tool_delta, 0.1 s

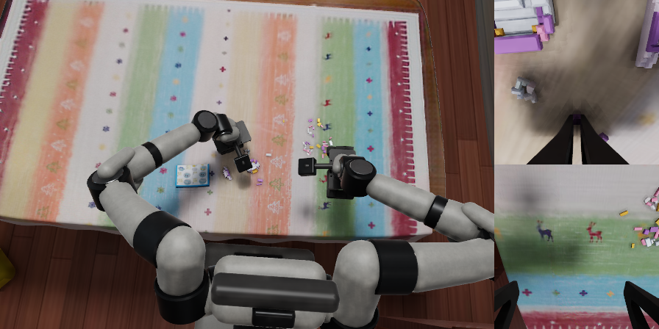R 237 1086 294, 0 100 0, 6 0 100, 89. L -45 1209 428, -1 100 0, -92 0 -40, 6. Camera 1221, 0 96 29, 100 0 0

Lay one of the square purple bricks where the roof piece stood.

L498500485500500500495
